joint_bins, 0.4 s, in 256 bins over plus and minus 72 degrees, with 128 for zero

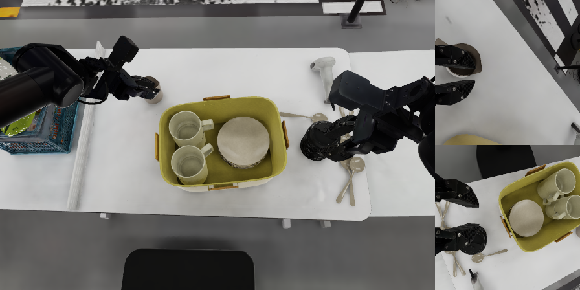R joints -81 -95 94 -112 -30 29 56, 362 -425 240, 13 31 -94, 93 -37 0, 31. L joints -72 13 -102 -42 69 26 -18, 622 41 77, 35 -44 -83, -79 -62 -1, 22. Camera 141 -202 845, 35 5 -94, -1 -100 -5

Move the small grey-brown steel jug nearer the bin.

128 128 128 128 128 128 128 83 129 127 128 130 128 127 127 0
